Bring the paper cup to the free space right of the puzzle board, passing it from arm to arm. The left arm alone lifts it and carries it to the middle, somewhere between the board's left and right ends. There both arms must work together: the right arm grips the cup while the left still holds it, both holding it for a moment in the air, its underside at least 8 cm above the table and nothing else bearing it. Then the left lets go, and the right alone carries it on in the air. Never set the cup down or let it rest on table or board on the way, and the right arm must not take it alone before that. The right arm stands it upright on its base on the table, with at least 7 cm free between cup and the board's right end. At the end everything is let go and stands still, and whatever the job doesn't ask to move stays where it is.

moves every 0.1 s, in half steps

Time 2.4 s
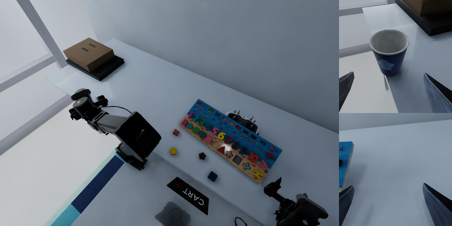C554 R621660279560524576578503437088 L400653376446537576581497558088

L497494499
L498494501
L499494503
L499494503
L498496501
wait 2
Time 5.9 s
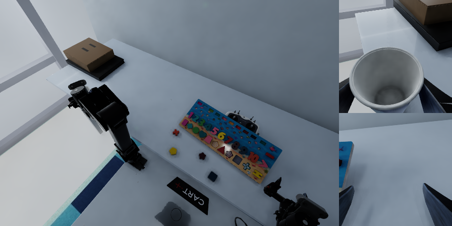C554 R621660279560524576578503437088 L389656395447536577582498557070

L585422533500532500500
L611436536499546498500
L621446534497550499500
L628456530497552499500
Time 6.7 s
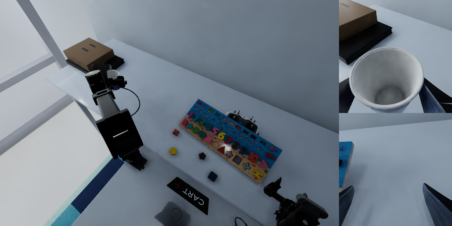C554 R621660279560524576578503437088 L433638405499536593600497502070

L636474501501550502500
R500482504500496500500 L636478494500550500500
R501464509500490500500 L636478489500550500500
R496440519501474497500 L635480485500550500500
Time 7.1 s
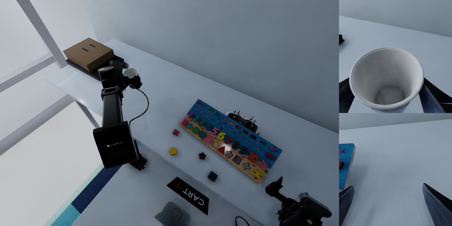C554 R622657279557526578580504440088 L459634405529537588595496470070

R490432525501462497500 L635480480501550502500
R479434535500454496500 L634484471503550501500
R472438542501450494500 L633484467502550499500
R467444545501450494500 L632484461502550499500
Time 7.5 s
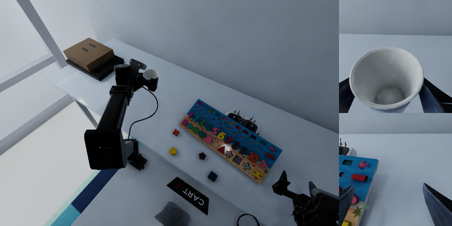C554 R619646285536526590592504462088 L484632400556536575581496442070

R465448546500452496500 L629486457502550499500
R464454547500454496500 L626488452502550499500
R462460548500454496500 L623490447500550500500
R457466549500454496500 L621488441503550501500
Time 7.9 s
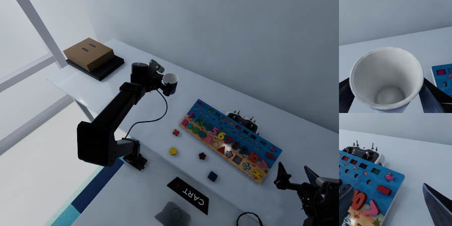C554 R614639294510527596599503489088 L508631391576536553558496419070

R456468550500454496500 L621490437502550499500
R454472551500454496500 L619490433502550499500
R454476551501454497500 L615488431503550498500
R453482549501454497500 L612488426503550498500
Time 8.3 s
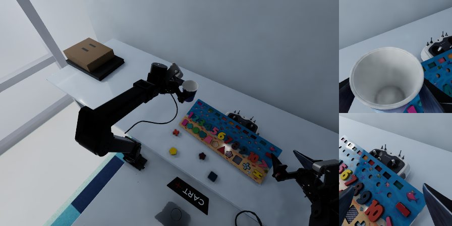C554 R607635304484529594599502517088 L531632378589537526530495405070

R452484547499456498500 L610488423503550498500
R451484546499456498500 L608488417503550498500
R451486546499454498500 L604490414504550495500
R450490544499454498500 L601490409502550496500
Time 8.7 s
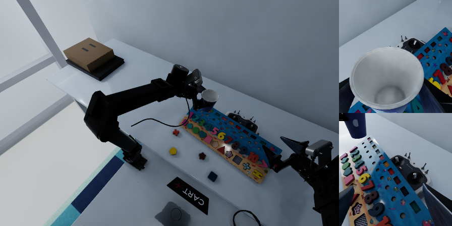C554 R599632314459530586591501542088 L551632362593537497498495400070

R448492545499454498500 L598490409502550496500
R447494543499454498500 L595490404502550496500
R449494542498454501500 L590496400501552497500
R457496532498460501500 L571496414501544497500
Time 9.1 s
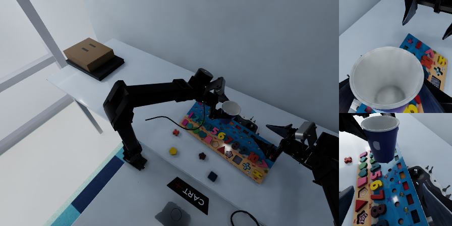C554 R591632324438532572576501565088 L570631345588536468468496406070

R465496523499468503500 L555496429499534498500
R477496508501480502500 L527494461499520498500
R485494498502490503500 L508492483499508498500
R491492494 L500492496
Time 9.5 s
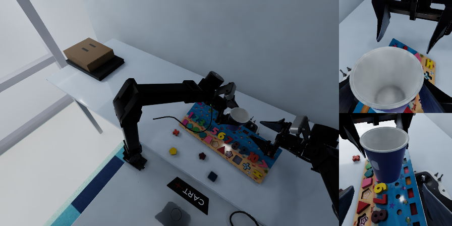C554 R589632326432533565569501572088 L575632339584536459458495410070

R492492495 L500492496
R492492495 L500492496
R492492495 L499492498
R493494497 L499492498
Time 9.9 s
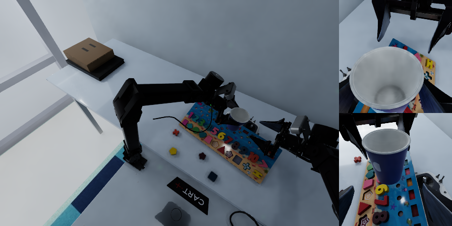C554 R588632326431532565569501573088 L575632339584536459458495410070

R496496498 L499492498
R498498497 L499494498
hold
hold
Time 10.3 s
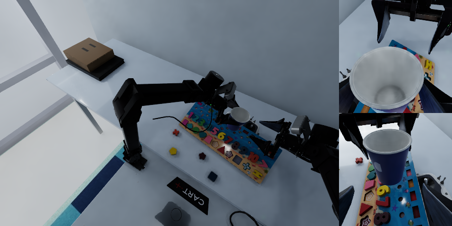C554 R588631326430531564568502573088 L575631338584535458457496410070

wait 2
R480514517499500498495
R458528534499500498495
R445534554499502498492
R447534565499506498495
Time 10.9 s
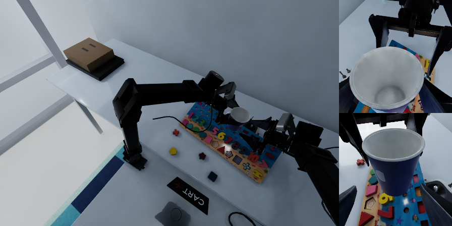C554 R578636331428532562566502575080 L575631338584535458457496410070

R458526557501506497500
R471518547502506499500
R489510528502506499495
R501506516499506498495
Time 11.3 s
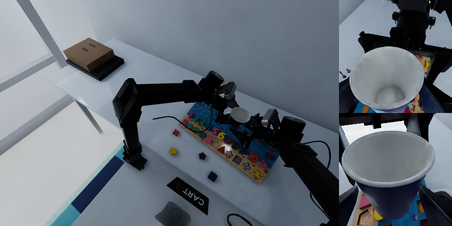C554 R573639337429531563567502575076 L575631338584535458457496410070

R505502508499506498492
R505502508501504497492
R505502508501504497492
R504502507501504497492
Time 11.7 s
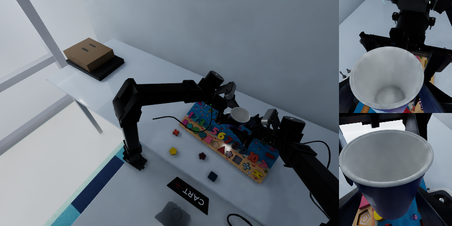C554 R573639338429532563567502574065 L575631338584535458457496410070

R504500507502504499492
R502500503502502499492
R501500502500500500492
R501502502500500500495
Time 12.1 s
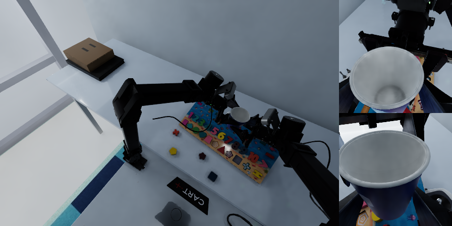C554 R573639338430532564568502573060 L575631338584535458457496410070

R500502500500500500495
R500500500500500500506
hold
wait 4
L500500500502500499518
